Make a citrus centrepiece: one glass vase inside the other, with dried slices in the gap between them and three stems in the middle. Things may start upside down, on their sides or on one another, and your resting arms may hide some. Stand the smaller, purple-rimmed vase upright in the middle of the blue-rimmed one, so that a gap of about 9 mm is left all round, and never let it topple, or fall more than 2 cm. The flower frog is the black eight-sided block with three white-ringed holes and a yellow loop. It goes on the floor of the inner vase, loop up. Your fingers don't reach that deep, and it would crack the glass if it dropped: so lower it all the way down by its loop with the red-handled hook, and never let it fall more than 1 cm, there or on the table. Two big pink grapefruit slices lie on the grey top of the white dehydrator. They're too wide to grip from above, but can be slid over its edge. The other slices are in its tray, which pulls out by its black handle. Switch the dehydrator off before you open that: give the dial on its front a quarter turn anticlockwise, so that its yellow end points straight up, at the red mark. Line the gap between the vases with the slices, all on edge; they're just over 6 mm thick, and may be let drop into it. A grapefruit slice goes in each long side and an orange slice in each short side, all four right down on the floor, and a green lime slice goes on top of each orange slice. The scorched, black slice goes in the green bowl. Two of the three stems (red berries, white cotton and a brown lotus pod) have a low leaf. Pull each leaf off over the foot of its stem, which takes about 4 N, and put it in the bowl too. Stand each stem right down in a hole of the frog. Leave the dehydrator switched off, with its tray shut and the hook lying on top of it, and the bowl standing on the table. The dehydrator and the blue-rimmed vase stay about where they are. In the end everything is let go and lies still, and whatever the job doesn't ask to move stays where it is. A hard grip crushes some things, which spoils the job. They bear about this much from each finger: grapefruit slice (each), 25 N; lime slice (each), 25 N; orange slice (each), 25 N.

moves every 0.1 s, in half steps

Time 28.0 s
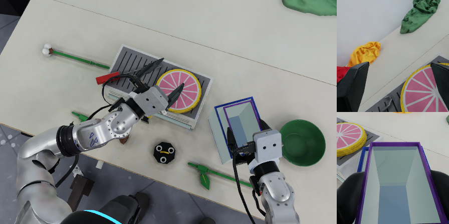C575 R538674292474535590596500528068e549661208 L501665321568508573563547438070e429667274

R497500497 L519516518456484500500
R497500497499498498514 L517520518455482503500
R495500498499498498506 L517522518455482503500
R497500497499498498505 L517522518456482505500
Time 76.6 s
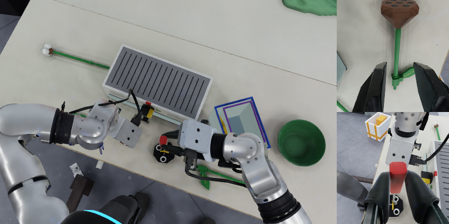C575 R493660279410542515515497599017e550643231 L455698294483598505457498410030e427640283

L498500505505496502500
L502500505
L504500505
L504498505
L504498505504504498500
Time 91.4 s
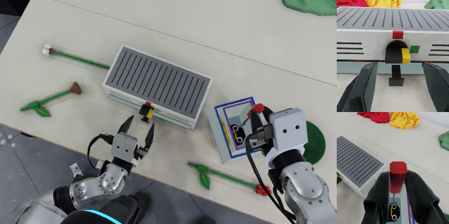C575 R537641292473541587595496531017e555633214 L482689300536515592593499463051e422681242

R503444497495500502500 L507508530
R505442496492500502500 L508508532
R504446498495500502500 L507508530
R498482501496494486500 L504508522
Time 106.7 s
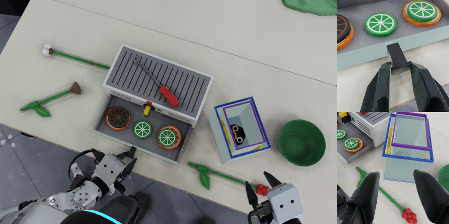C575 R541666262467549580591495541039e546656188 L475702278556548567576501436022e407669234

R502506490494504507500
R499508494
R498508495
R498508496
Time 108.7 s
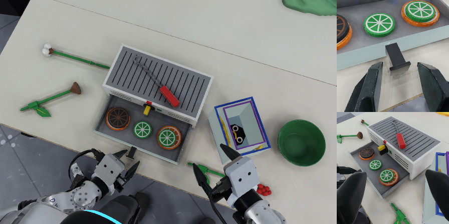C575 R516661273446536576583509555067e547664207 L475702278557548566576500435039e407668235

R425506539499496507500 Le497498512
R424502541499496507500 Le498498514
R425510539496496502500 L497480497506504493500
R428516540494496496500 L491458500511508486500
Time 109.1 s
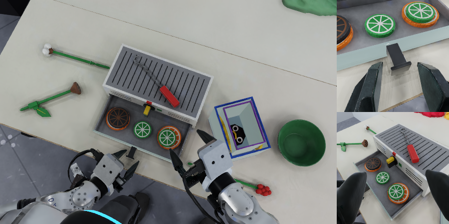C575 R502661281444534575582511556067e544665220 L474701277559547566575499434039e405666236

R430516539493496494500e480494571 L488444503517512484500
R430520539489496490500e477486574 L473448512507514486500
R428520540488496488500 L454464515492518493500
R427520538488494488500 L444474517483518497500
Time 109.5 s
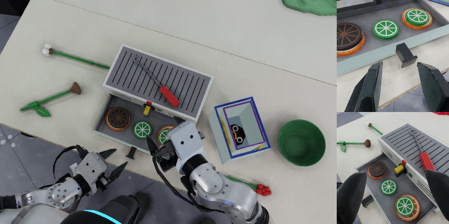C575 R491663288444541572581509558067e539663233 L467696277567546559568496426039e399653238

R434526534486498484500 L445472538492514497500
R438530533483500482500 L443472557502512499500
R435534532481500478500 L439470570510512502500e501432530
R457526522486498484500 L460474556510508502500e503458521
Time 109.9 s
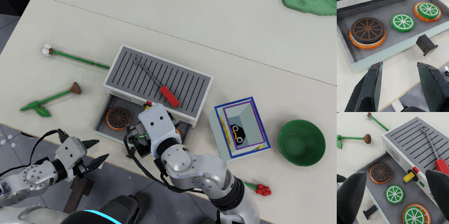C575 R480667294449552568582506557067e531660244 L457694282570550550561494421039e397639243

R463532515486502484500 L467476563516506497532
R463538515484506483500 L465480573520506495532
R448542517482506480500 L452488582519506498520
R464530512487504486500 L464492561513504500500
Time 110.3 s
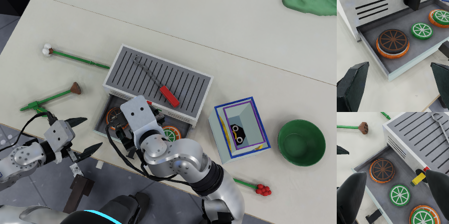C575 R475673297456563564584504554067e525658249 L452691291573545550557498418071e398638245

R470536507488506488500 L469486562509502500500
R470544507490510487500 L472480568507500501500
R462550509490510487500 L469474580507500501500
R474536510494510487500 L475478564507498501500
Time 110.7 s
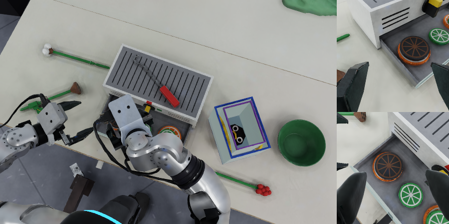C575 R469683297464572559587503549067e517659251 L447689302575544550555501416071e399638249

R482530508498508490500 L475472551503494503500
R481526507498506492500 L477468541499492503500
R481524507499506494500 L483460541499492503500
R482522504500504496500 L488460541501492502500
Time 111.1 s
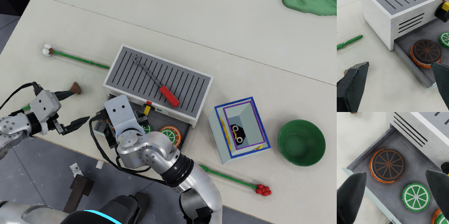C575 R467689298471576559590501544067e513660251 L444686307573547551557500418071e399636250

R484516503503504497500 L490466535501492502500
R484510503503502497500 L492470530503494501500
R484506503 L493472527
R484506503501500497500 L492474526503496501500
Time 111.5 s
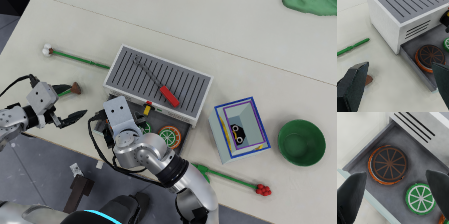C575 R467692298474577559591500541067e511661251 L443683310571548551559499419071e399635250

R484506503 L490476527
R483506501501500497500 L492476526503494501500
R486500502 L493478523503494501500
R485494500 L495482518
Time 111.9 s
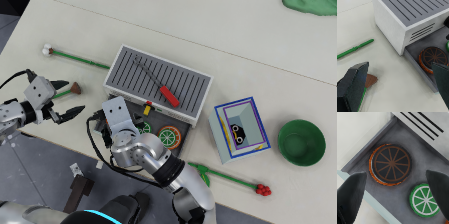C575 R466695298475578558592500539067e510661251 L442681312570550552560499420071e399635251

R487492501504496498500 L496486515
R487490501504496498500 L497486512505498498500
R487490501506496499500 L499488512505498498500
R487488501506496499500 L499488512
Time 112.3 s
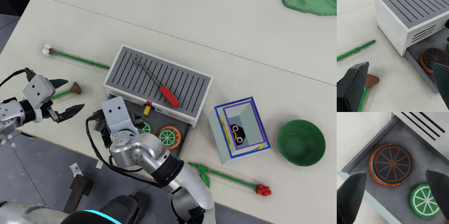C575 R465694298475578558592499540067e510661251 L442680312569549553561499421071e399635251

R489490501504496500500 L500492509
R496494500 L500494504
hold
hold
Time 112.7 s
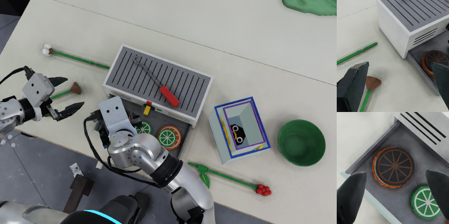C575 R464694298475577559591499541067e509660251 L442679313569548553561500421071e399635251

hold
hold
R498510505
R496518511
R498522514
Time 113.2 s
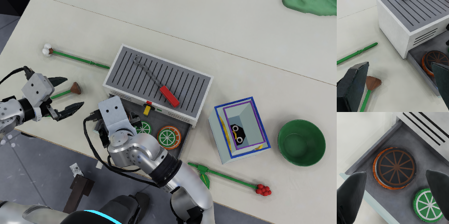C575 R464695299474577558591499541067e509660251 L441679313569548554561500421071e399635251

R499520512
R500518509
R500518509
R502518508
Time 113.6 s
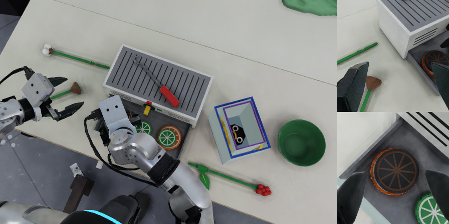C575 R463698300475577558591499541067e508660251 L441679313569548554561500421071e399635251

R501516506
R501514506
R500510504
R502506504
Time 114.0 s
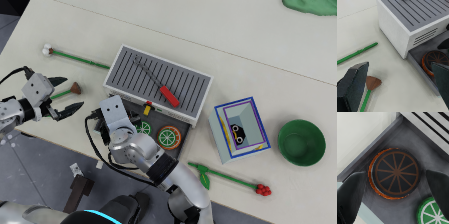C575 R463700301475577559591499541067e507660251 L441679313569548554561500421071e399635251

R501502502503502501494
R501502502503502501494
R501500502501500502489
R503500503500500500489
